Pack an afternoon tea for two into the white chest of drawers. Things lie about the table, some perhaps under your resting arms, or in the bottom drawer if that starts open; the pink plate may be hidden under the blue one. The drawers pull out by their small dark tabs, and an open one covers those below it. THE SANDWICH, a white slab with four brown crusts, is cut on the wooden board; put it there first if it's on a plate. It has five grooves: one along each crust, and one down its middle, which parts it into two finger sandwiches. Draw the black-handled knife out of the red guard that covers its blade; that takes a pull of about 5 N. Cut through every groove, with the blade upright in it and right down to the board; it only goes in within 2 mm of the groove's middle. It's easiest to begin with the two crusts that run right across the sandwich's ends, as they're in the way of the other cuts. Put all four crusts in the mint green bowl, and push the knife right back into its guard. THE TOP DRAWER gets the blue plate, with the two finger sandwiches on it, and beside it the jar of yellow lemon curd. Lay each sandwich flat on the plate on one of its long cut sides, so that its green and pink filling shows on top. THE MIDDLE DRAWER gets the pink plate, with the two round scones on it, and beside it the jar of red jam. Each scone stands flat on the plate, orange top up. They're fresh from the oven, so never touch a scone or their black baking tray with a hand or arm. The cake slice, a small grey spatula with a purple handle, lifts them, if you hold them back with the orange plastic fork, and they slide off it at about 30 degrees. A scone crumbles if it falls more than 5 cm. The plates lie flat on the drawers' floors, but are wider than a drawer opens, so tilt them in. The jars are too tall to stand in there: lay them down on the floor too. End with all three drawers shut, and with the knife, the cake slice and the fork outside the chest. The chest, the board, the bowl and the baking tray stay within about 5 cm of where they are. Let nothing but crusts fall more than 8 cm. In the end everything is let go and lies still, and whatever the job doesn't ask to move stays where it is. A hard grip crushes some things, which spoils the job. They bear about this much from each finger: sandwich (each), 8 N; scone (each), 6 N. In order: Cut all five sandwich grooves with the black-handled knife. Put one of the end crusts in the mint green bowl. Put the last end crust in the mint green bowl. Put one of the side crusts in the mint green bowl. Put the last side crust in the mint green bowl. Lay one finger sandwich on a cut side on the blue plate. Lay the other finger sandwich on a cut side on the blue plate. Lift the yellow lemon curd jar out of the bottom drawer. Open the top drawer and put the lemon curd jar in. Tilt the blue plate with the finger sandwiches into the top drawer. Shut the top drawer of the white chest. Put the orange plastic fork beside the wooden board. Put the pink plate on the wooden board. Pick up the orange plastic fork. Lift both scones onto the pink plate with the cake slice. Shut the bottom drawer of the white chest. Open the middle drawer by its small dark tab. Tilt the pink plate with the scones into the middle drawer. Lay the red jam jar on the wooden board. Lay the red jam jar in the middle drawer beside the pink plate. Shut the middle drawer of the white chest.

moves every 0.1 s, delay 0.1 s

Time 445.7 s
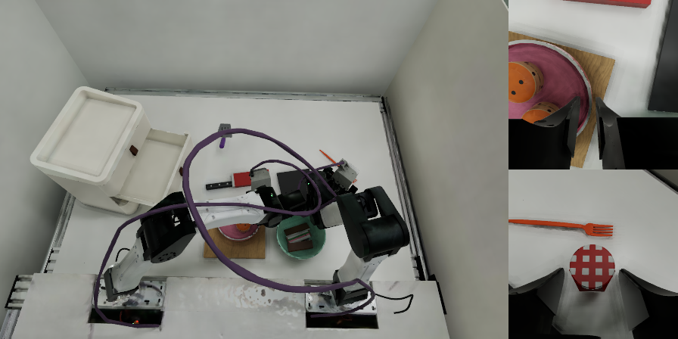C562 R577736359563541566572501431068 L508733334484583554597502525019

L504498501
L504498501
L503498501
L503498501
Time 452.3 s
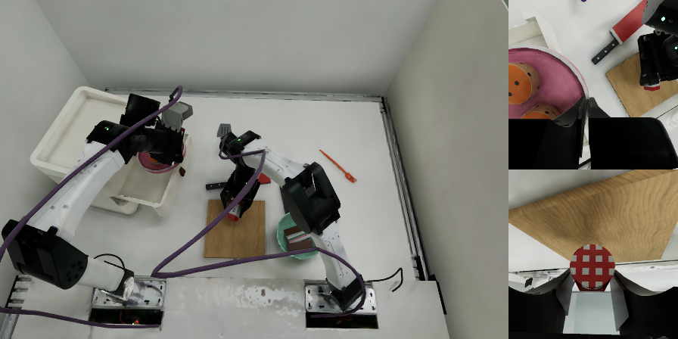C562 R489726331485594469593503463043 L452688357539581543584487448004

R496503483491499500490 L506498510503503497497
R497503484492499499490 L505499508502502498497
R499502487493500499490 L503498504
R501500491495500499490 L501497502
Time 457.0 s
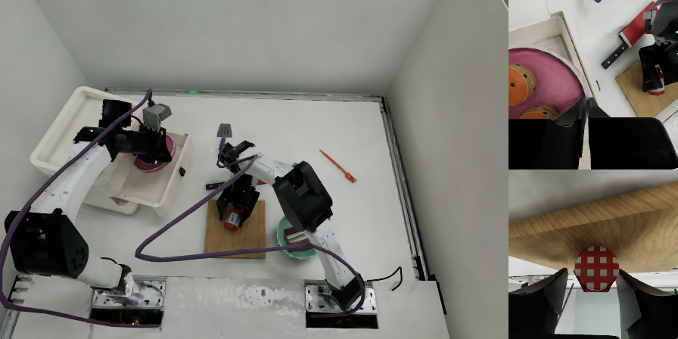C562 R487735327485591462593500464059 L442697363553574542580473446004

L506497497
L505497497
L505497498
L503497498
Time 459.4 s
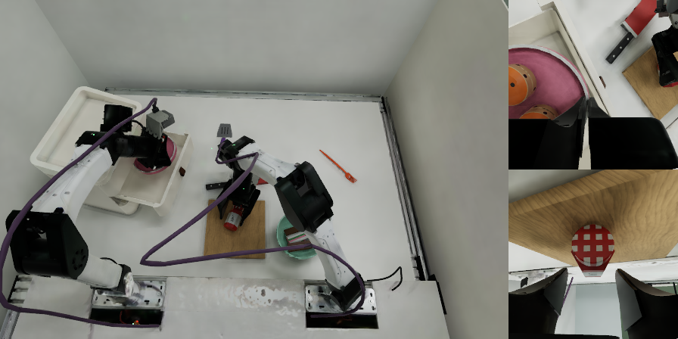C562 R488729326487590460593498464059 L440701362553575540575480437004

R498458530518493511500 L490521503505507512497
R498466537523492514500 L491522503505508513497
R501475537523491514493 L491520505506508514497
R501481538524490514493 L491519507506507514497
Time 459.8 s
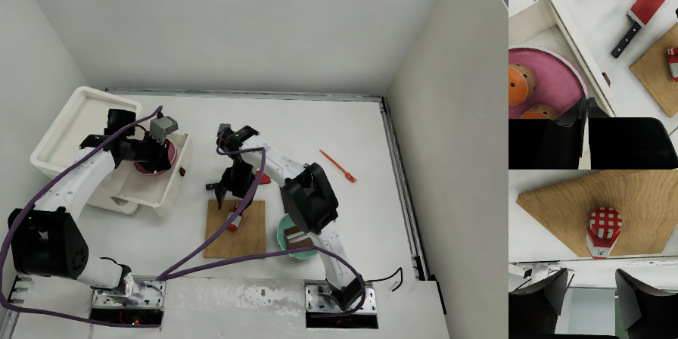C562 R487721332482594470595508469058 L440706361551577538572486433004

R500482538525490514492 L490522507506506514497
R499482537525489514500 L490524507505505514497
R499481538525489514495 L491526505504504513497
R498479539526489515500 L492525504502503511497
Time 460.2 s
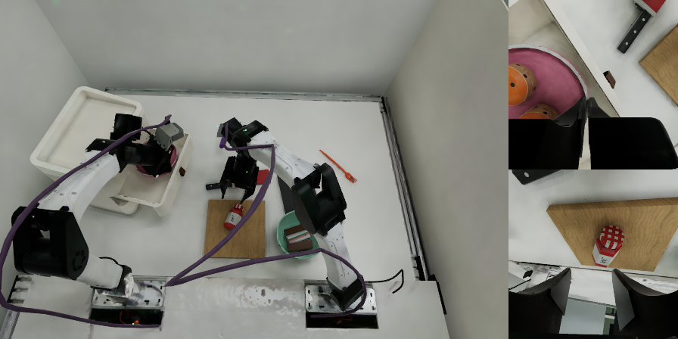C562 R488718340476595482595519477050 L439710361547579538569493428004

R498479540526490515495 L493520504501502509497
R498478540526490515500 L493515503500501507497
R497476541527490515494 L493512504500501506514
R496475541527489515500 L493511504500501505510
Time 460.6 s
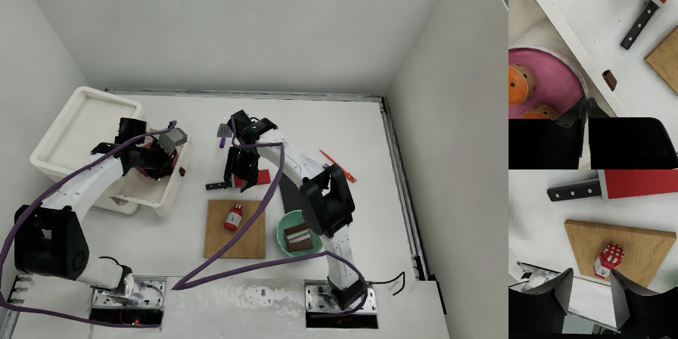C562 R489716348468595496594532489045 L439713360544581538568498427004

R496474540528489515494 L493511504499501505509
R496473540528489515500 L493512501498500505500
R496472540528489515495 L493513499497500505500
R494469540529489516500 L493513499497500505500
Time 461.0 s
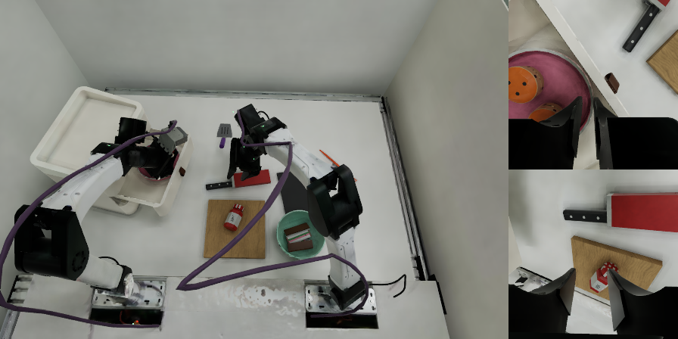C562 R490714358459591511591541504038 L439713361544580540567500426014

R493468540529488517495 L492499494496500505500
R493467539529488517500 L493484489495500504500
R492465539529488517495 L492468485495500502500
R493463539529488517500 L492456484496499501500
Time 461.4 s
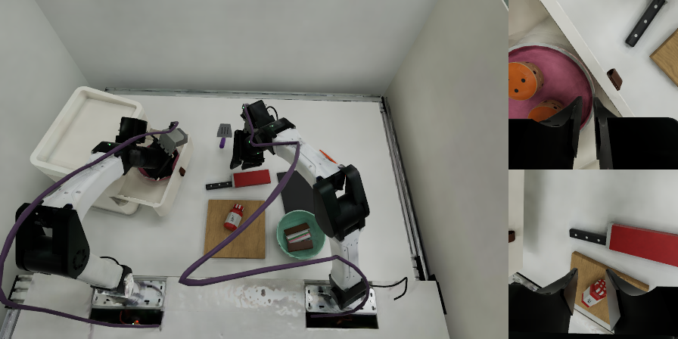C562 R491712367450584523587547518033 L438713360542583538567500426014

R493463536528488517495 L492449492500499500500
R493462532527488516500 L494448497504499500500
R493463528525489515500 L494453501505499500500
R492465520521491512500 L494468499503499500500
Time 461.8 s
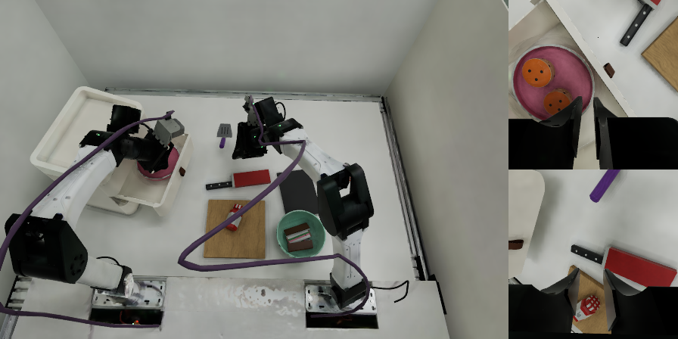C562 R491711374442576530581550530028 L438702360542582539566501425014

R492468522522491512500 L494480497
R493472524522490512500 L494488495
R495474523521491512500 L494490496
R497475524520492511493 L494494497499498500500
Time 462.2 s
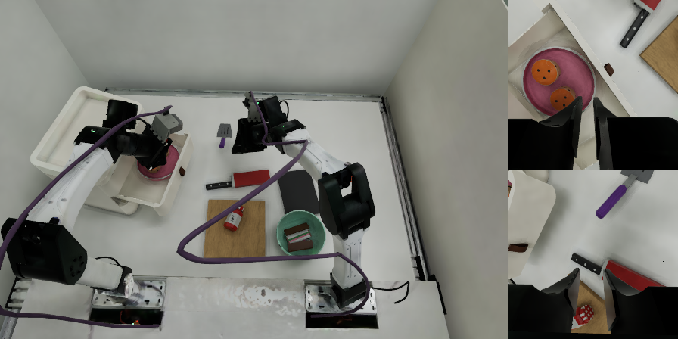C562 R491709379435568535576551541028 L438696360542582540566503425014

R497479521518492510493 L494498497498498500500
R496481519517492509495 L495501497
R496485517516493509500 L496504498497499500500
R497488514513494507500 L497504498497499500500
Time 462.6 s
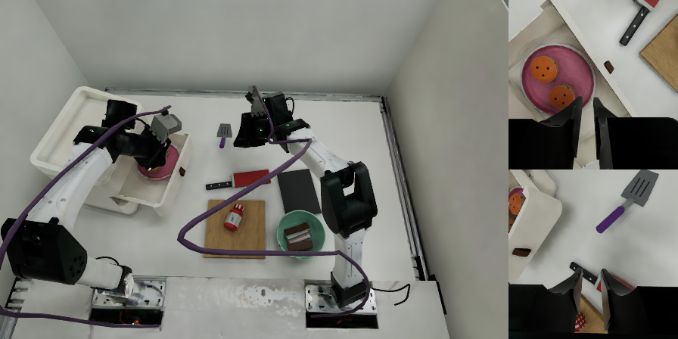C562 R491706384431561539571551548021 L437697360541582539566502425014

R499494511511495506500 L497503498
R500496510509496505500 L497503498
R502498510508496505500 L497503498
R501499509507497504500 L497503499
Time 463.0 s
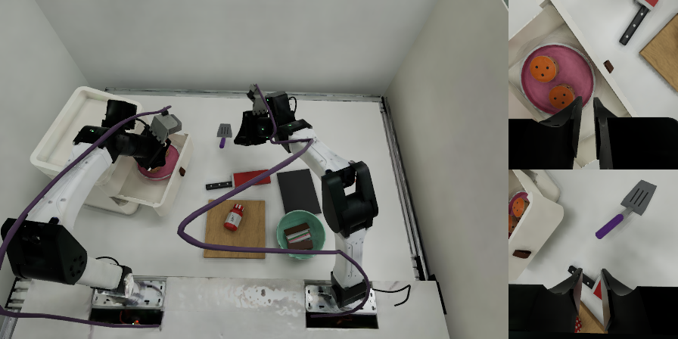C562 R491705386429558540570550551021 L437697360541582539566502425014

R500498508507497504500 L497503499
R498497506507497504500 L497502499
R497496506507496504500 L499501500
R497495506507496504500
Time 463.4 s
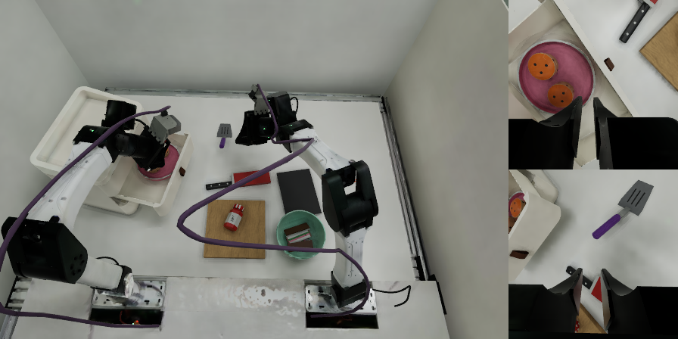C562 R492706386429557540570551551021 L436698359541583537567500426014

R497495506507496504500 L501498501
R498495506507497503500 L501498501
R498495505506498503500
R497494505505499502500
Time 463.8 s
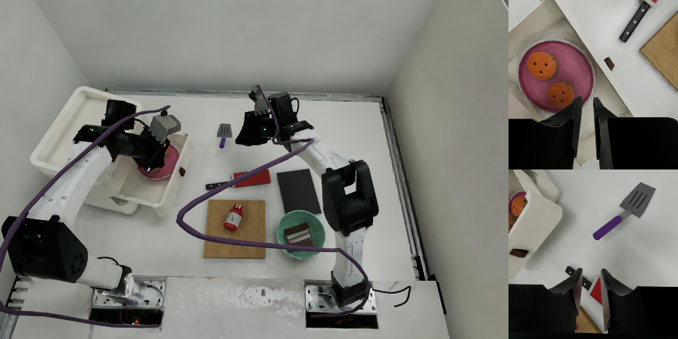C562 R492706387427555540568551554021 L436698359541584537567500426014

R498494504503500502500
R499495503
R499497501
hold
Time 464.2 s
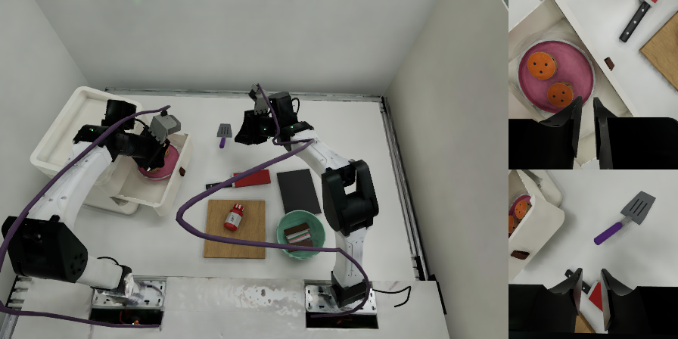C562 R492705388425552541566550556021 L436698359541584537567500426014

hold
hold
L507497492496494502500
L514494484492488504500
L525493479490485506514
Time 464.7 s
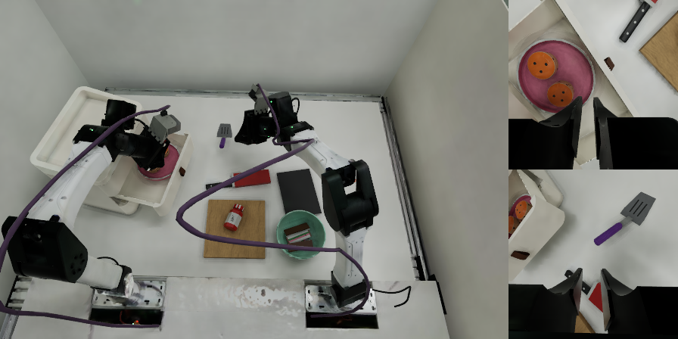C562 R492705388425552541566550556021 L437697359540584537568500427014

L535494475488484507514
L534497476488483508511
L532504477489482508511
L531513478490482508510
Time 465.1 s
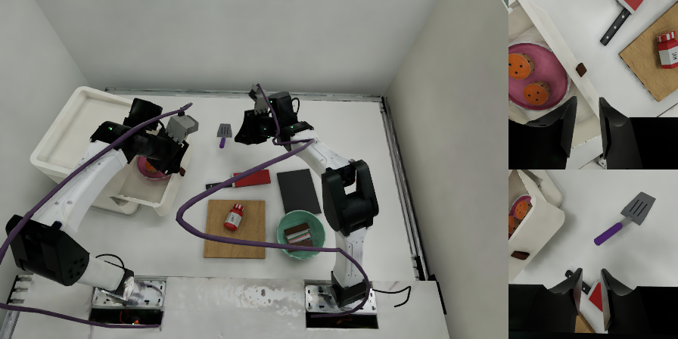C562 R492705388425552541566550556021 L449694353533588533574497433028

L531519477490482508508
L520515484493485506500
L518518486494485506510
L518520485495486507509
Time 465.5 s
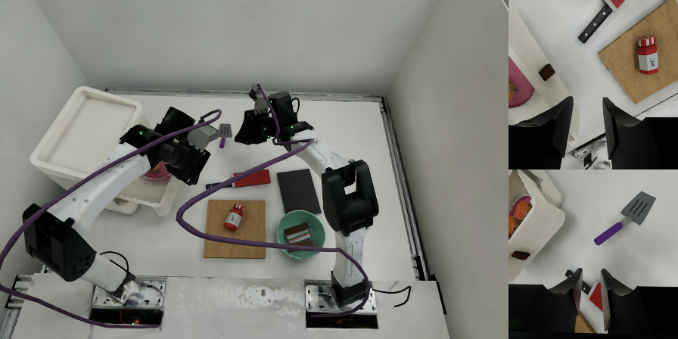C562 R492705388425552541566550556021 L460698347526592528580495440038

L524526481494486508507
L521524483494489507500
L521525484494488506509
R500498501 L521525485495487506509
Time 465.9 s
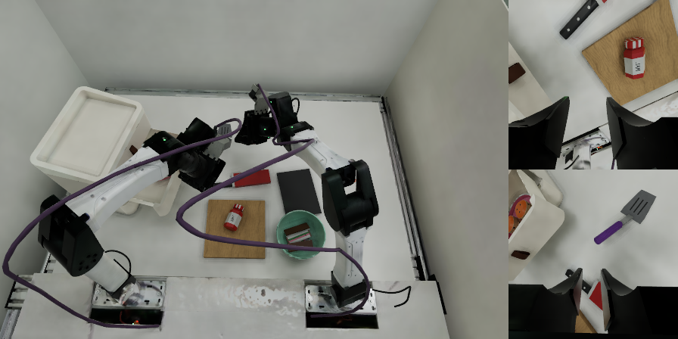C562 R492705388426553541566550556021 L468703341520595524584495447047

R500498501 L526526483495487507507
R500498501 L533527480495488507510
R500498501 L532524483496487506510
R500498501 L527520486497487506507
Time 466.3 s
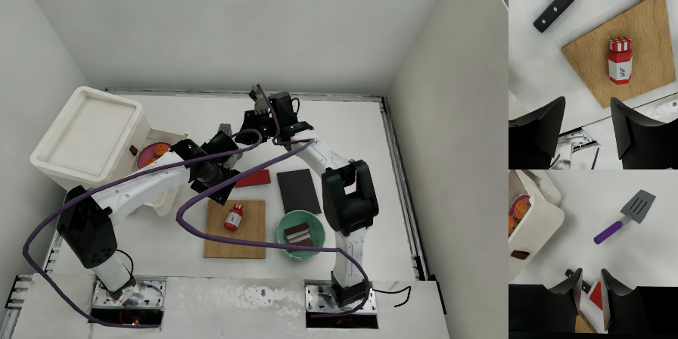C562 R492705388426553541566550555021 L477711335514597518588496454060

R500498501 L521516489498488506500
R500498501 L511511493499490505500
R500498501 L506511494500493505506
R500498501 L503512494500495505506
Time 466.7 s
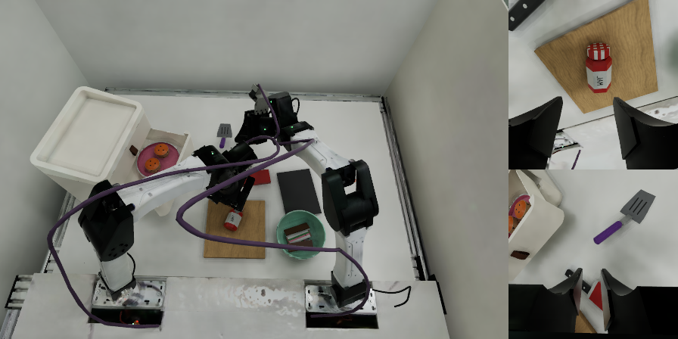C562 R492705388426553541566550555021 L485715333511598515591496460064

L504513495501496505505
L504514494500497505500
L504512496501497504500
L504510498502498503500
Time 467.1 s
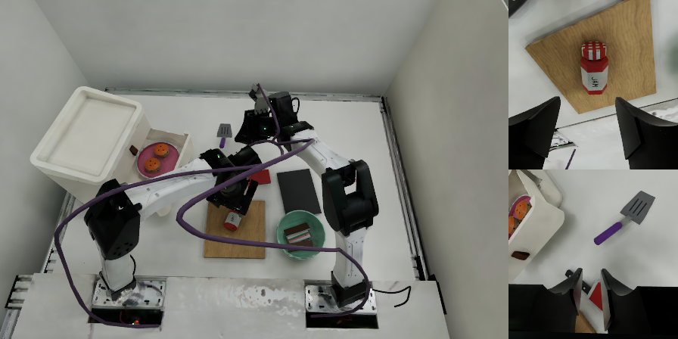C562 R492705388426553541566550556021 L487719330509599513593497463069

L504510498502498503500
L504511498502498503500
L503510498502498503500
L501508499502498503500
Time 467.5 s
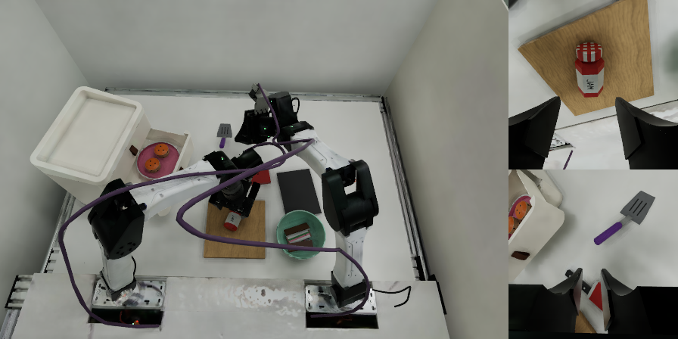C562 R492705388426553541566550556021 L488720330509599513593497463069

L499506500502498503500
L498505500502499503500
L498506500502499504500
L498505499502499504500
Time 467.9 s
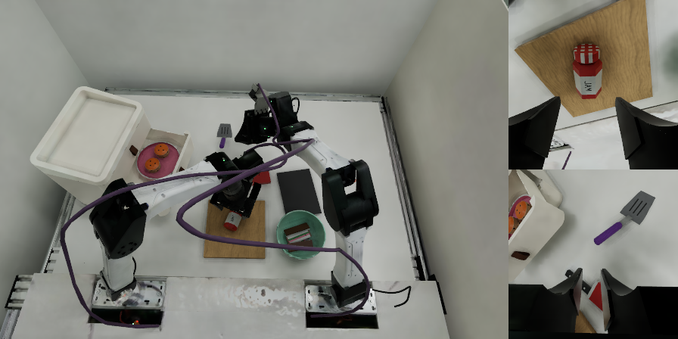C562 R492705388426553541566550556021 L489721330509599513593497464069

L498505499502499503500
L498503500
L498501501
L497501500
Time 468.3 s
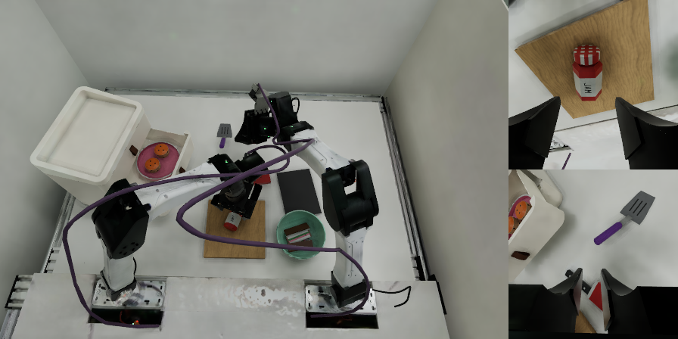C562 R492705388426553541566550556021 L490722329507599515593499464069

L497501499
L498501499
L498501498
L498501498
L498501498
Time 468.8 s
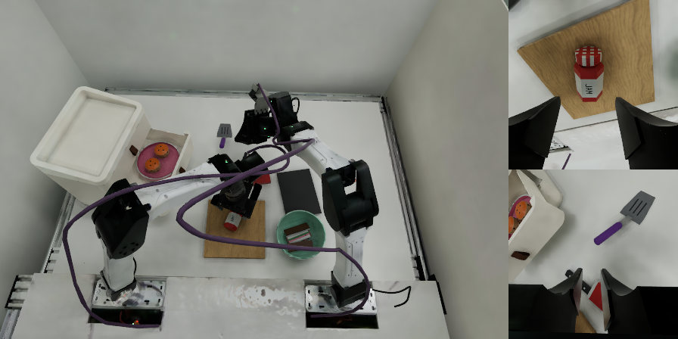C562 R492705388426553541566550556021 L489722330506599515593500464069

hold
hold
hold
hold
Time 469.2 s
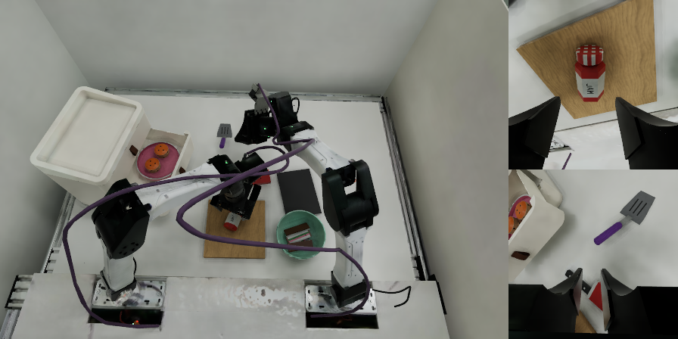C562 R492705388426553541566550556021 L489722329505599515593501464069

L503508503501500498500
L505516505501500497500
L506521507501500497500
L505520506
L503519505500500499500
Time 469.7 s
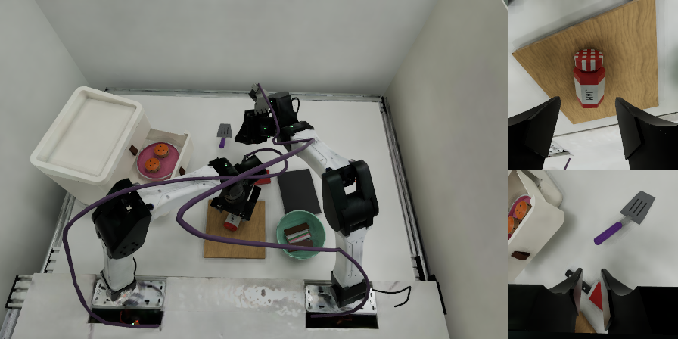C562 R492705388426553541566550556021 L489726330507598516593499464069

L501517502
L501515502
L501514502
L501515502
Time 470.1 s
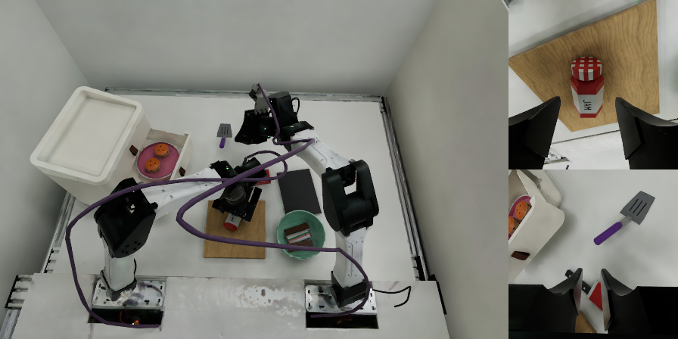C562 R492705388426553541566550556021 L490729330507598517593499464069

L500516501
L499517501498501502500
L499514501498501502500
L499511501
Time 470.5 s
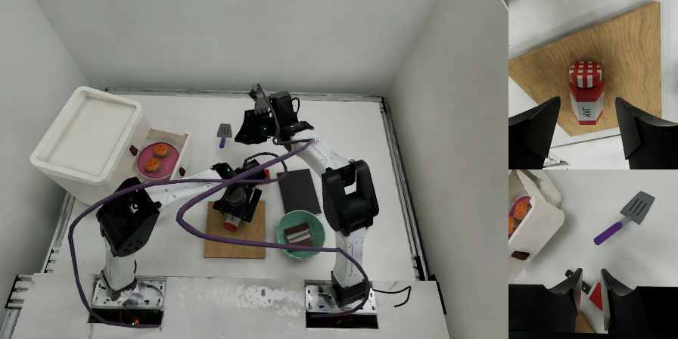C562 R492705388426553541566550556021 L490732330507598516593499464069

L499507501
L499505501
L499505501
L499505501
L499505501
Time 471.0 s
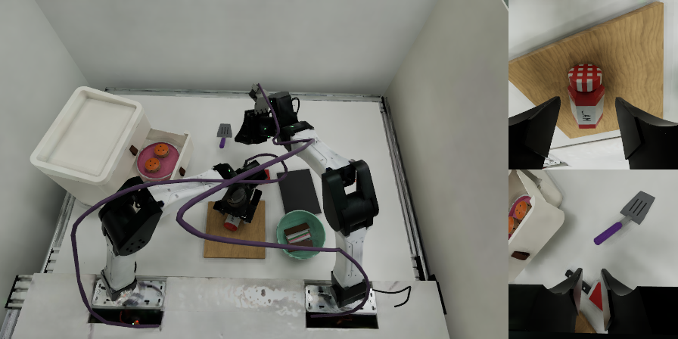C562 R492705388426553541566550556021 L490733330507598516593500464069

L499504501
hold
hold
hold
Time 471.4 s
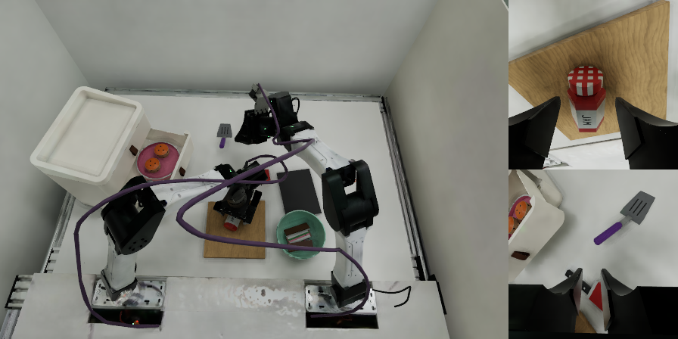C562 R492705388426553541566550556021 L490735330505599515593500464069

hold
hold
hold
hold
L501499500500499499460
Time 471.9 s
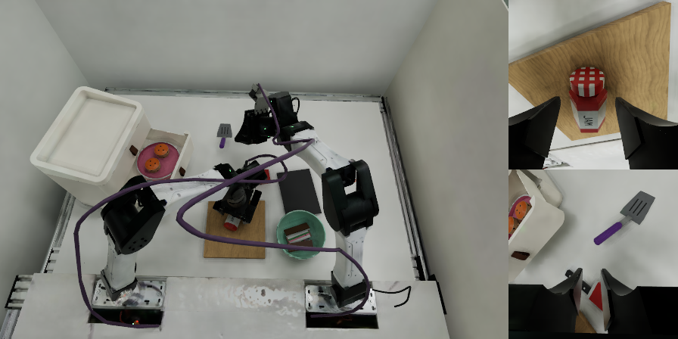C562 R492705388426553541566550556021 L489735331505599515593500464069

L501499501500499500460
L501499501500499499469
L500499500500499500487
L500499500500499500487
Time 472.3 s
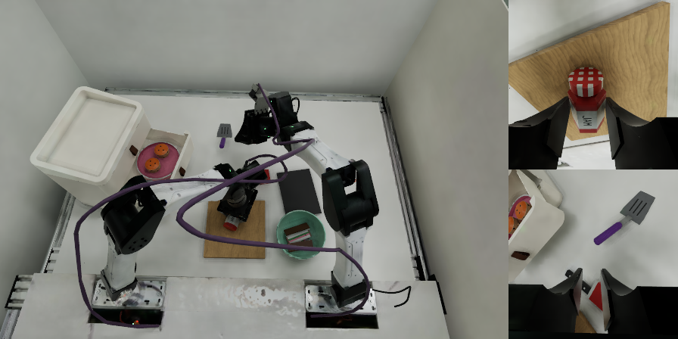C562 R492705388426553541566550556021 L490735331506599515593500464043

L500499500500499500487
L496477497499500501490
L491456494498501502490
L483440498499504501490
L475431503500506500490
L460429508501510499490
L450433512501513499490
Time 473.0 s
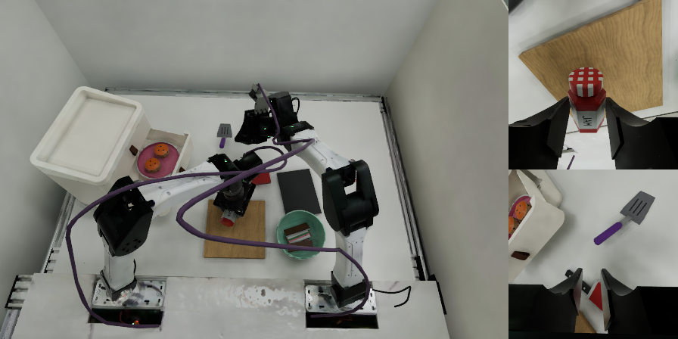C562 R492705388426553541566550556021 L486723332505599514593500463043

L447440512500520500490
L450445512500526500490
L460450510500531500490
L467455507501534499490
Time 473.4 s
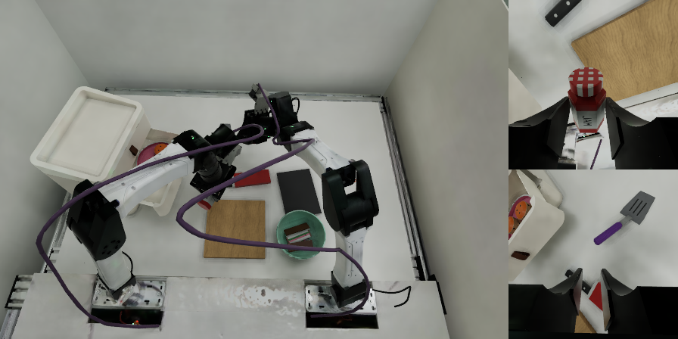C562 R492705388426553541566550556021 L471707339507599514588501452043

L470459505501534499490
L470460504501534499490
L469462505502534498490
L469464505503534498490
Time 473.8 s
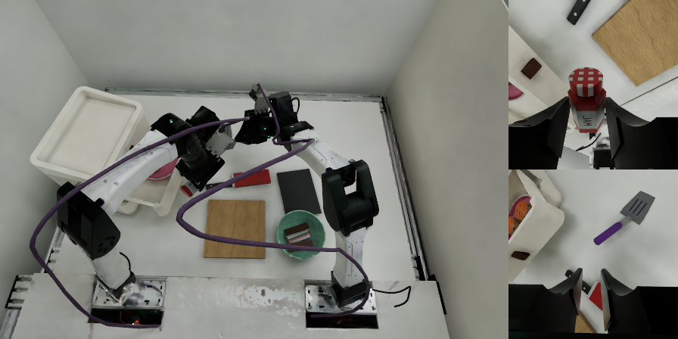C562 R492705388426553541566550556021 L462699344510599512572501430043

L468469502503535498490
L468471501503535498490
L467477499502535498490
L466482497502535498490
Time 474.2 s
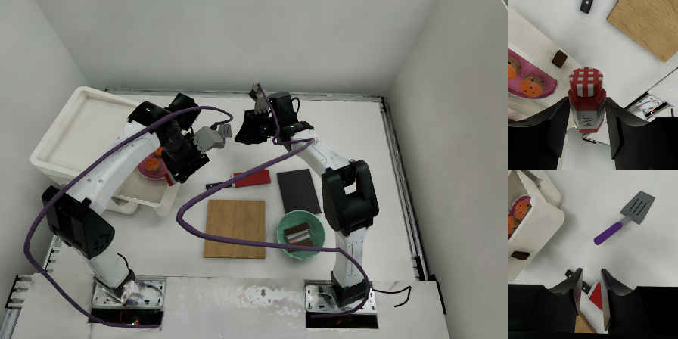C562 R492705388426553541566550556021 L451693347513599509550502413043

L465486495502535498490
L464488493502535498490
L464491493502533499490
L466494495502531499490
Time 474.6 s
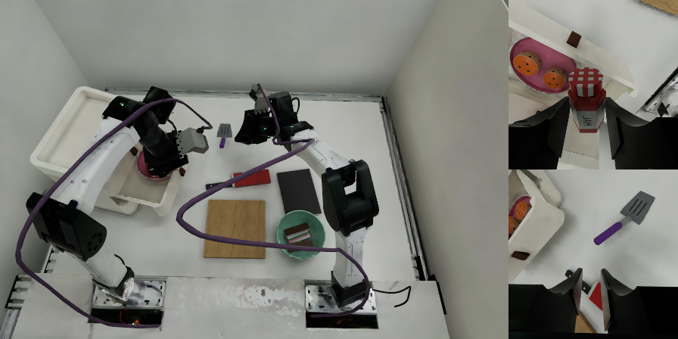C562 R492705388426553541566550556021 L439690350515599508525504403043

L478496495502524499490
L487504490499517498490
L494510485498511498490
L496513483497507498490
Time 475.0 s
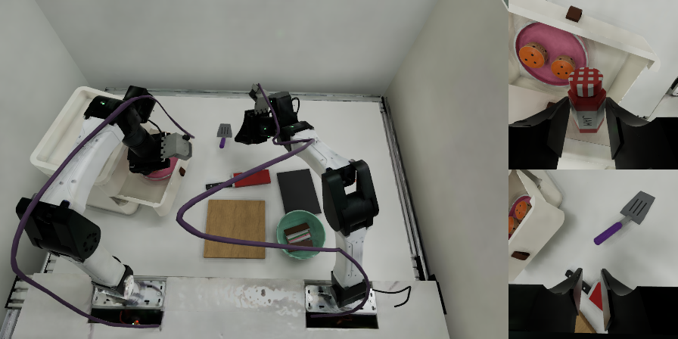C562 R492705388426553541566550556021 L430691350515599506507505400043

L496510487498504498490
L498506491500503497490
L499504493501502497490
L499504492501502497490
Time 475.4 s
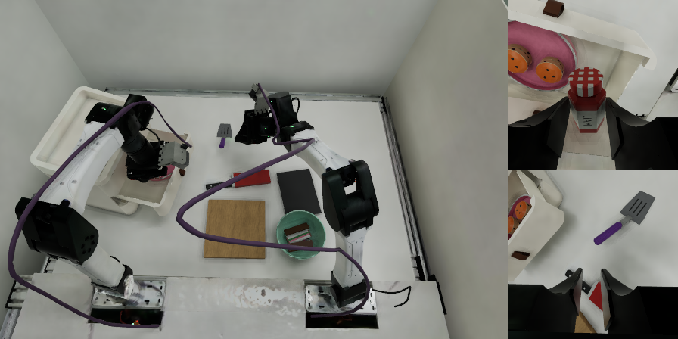C562 R492705388426553541566550556021 L428695347514599501504500400043

L499503492501502497490
L500503493501502497490
L500503493500502497490
L501501493501502497490
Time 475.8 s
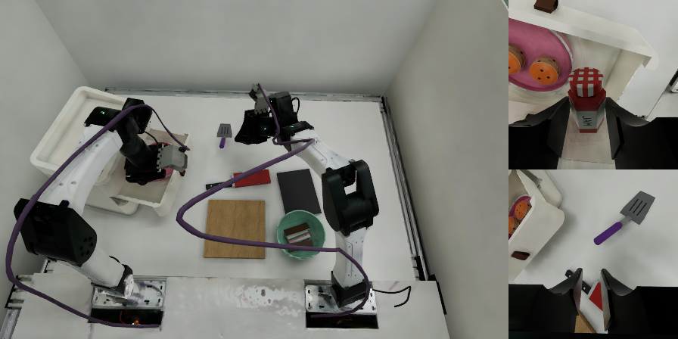C562 R492705388426553541566550556021 L426698346514599500505500400043

L502498494501502497490
L503497494501502498490
L504495494501502497490
L504495494501502498490
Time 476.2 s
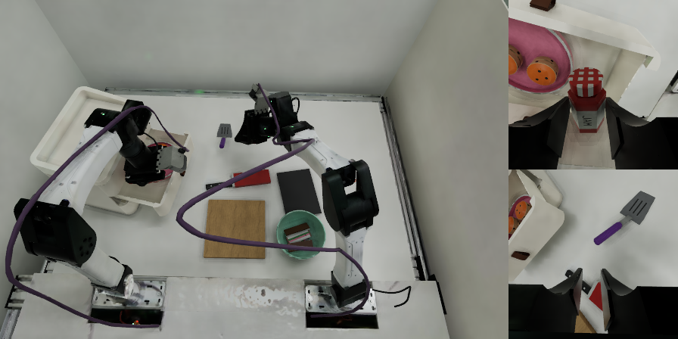C562 R492705388426553541566550556021 L426699346514599500504499400043

L504495494501502498490
L504496494
L503498495
L503501496
L501502498
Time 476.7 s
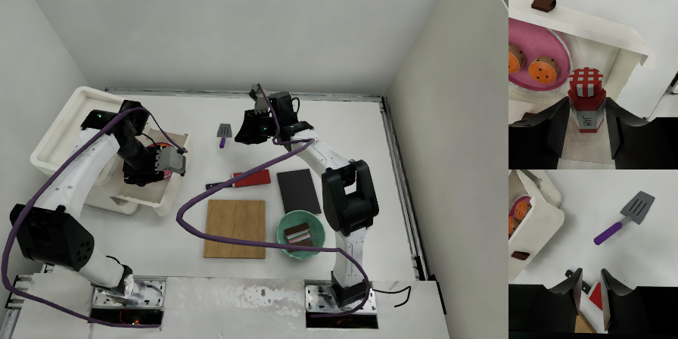C562 R492705388426553541566550556021 L426698345516599502504501400043

L501502498
hold
hold
L501509504501500499490
L503518509504500499490
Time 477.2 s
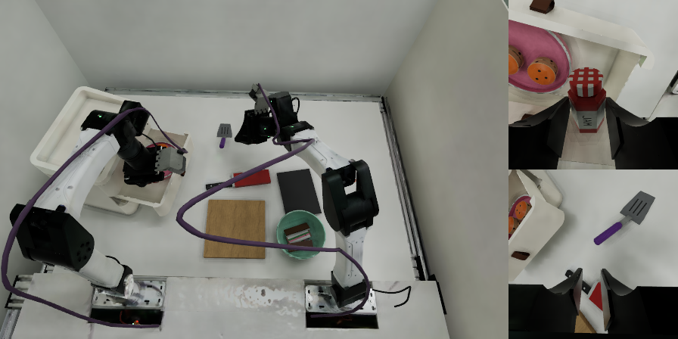C562 R492705388426553541566550556021 L426698345516599502503501400043

L503526508504500499490
L503527509505500499490
L503523509505500499490
L503520509505500499490
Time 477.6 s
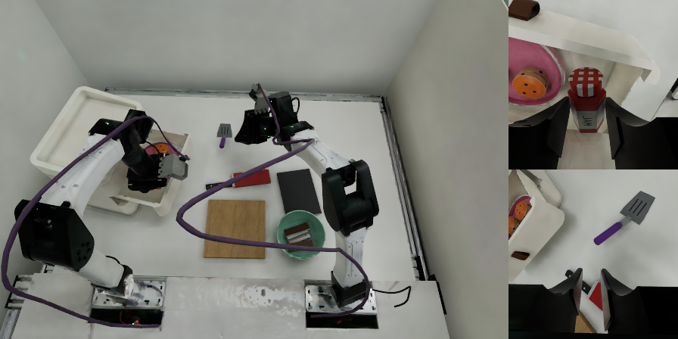C562 R492705388426553541566550556021 L426706344516599499503498400043

L503520509504500499490
L503521509503500499490
L502522508
L502523507501500500490
